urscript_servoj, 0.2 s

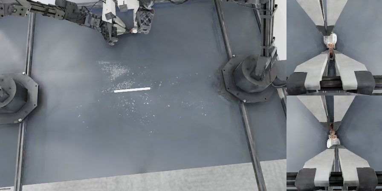R joints -40 30 4 21 38 -52, 281 -42 36, 0 39 -92, 100 0 0, 0. L joints 43 34 18 75 -34 -42, 273 8 17, 1 -83 -56, -100 -1 -1, 5. Camera -277 -25 828, 29 -2 -96, -9 -100 -1
servoj([-0.7049, 0.5223, 0.0704, 0.3691, 0.6715, -0.9094]) # right
rq_move(255) # right
servoj([0.7550, 0.6010, 0.3186, 1.3122, -0.5869, -0.7334]) # left
rq_move(233) # left

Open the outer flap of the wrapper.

servoj([-0.6956, 0.5228, 0.0687, 0.3648, 0.6746, -0.8997]) # right
rq_move(255) # left
